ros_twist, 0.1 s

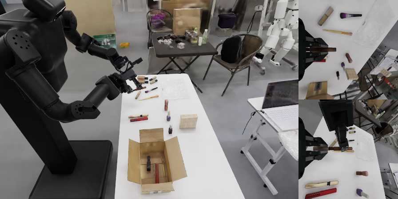R 367 155 144, 45 48 -76, 32 -88 -36, 13. L 431 188 148, 58 -28 -77, 27 -82 51, 14. Camera 492 -793 860, 0 77 -64, 100 -1 0

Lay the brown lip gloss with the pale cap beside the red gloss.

right_twist: {linear: {x: 0.015, y: -0.002, z: 0.011}, angular: {x: 0.08, y: 0.00, z: 0.00}}
right_gripper: {position: 0.000}
left_twist: {linear: {x: -0.007, y: -0.016, z: 0.004}, angular: {x: -0.11, y: 0.01, z: -0.05}}
left_gripper: {position: 0.000}
